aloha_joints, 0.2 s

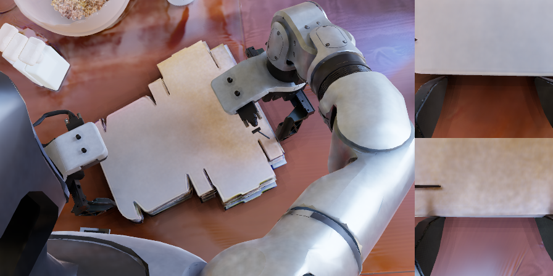R joints -68 -35 64 41 -1 -15 71, 280 -83 12, -19 32 -93, 86 51 0, 81. L joints -14 69 -28 -38 -40 60 -15, 169 149 13, 19 -32 -93, -85 -53 1, 81. Camera 6 -197 721, 30 25 -92, 11 -97 -23
[-0.241, 1.212, -0.493, -0.665, -0.691, 1.048, -0.258, 0.99, -1.194, -0.602, 1.115, 0.720, -0.017, -0.267, 1.236, 0.99]

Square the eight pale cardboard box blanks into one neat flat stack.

[-0.247, 1.213, -0.498, -0.655, -0.683, 1.045, -0.262, 1.00, -1.155, -0.630, 1.115, 0.577, -0.005, -0.171, 1.224, 1.00]
